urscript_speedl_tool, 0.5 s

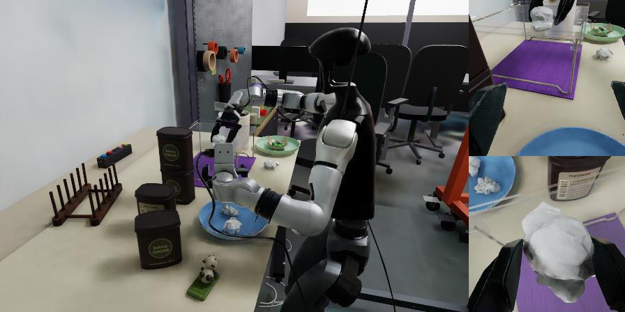R -47 357 999, -40 65 -64, -84 0 53, 53. L -27 367 806, 1 16 99, 100 0 -1, 85. Camera 506, 0 38 92, 100 0 0

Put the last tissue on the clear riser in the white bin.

speedl(in_tool([0.053, 0.007, -0.064, -0.07, 0.00, 0.05]), a=5) # right
rq_move(220) # right
speedl(in_tool([0.000, 0.000, 0.000, 0.00, 0.00, 0.00]), a=5) # left
rq_move(2) # left
